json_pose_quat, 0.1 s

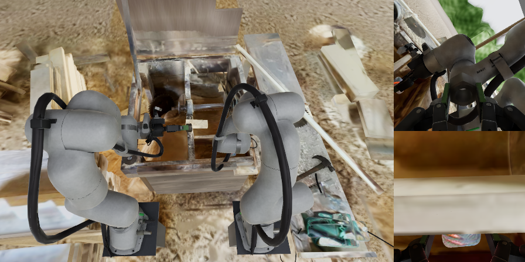R 397 -240 24, 0 0 -100, 5 -100 0, 74. L 383 21 331, 5 -100 0, -50 -3 86, 38. Camera -158 -31 1224, 50 0 -86, -1 -100 -1
{"right": {"position": [0.397, -0.240, 0.024], "rotation": [0.002, -1.000, -0.027, 0.001], "gripper": 0.074}, "left": {"position": [0.383, 0.021, 0.331], "rotation": [0.677, 0.687, -0.166, 0.204], "gripper": 0.038}}

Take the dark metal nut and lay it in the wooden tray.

{"right": {"position": [0.398, -0.241, 0.071], "gripper": 0.073}, "left": {"gripper": 0.000}}
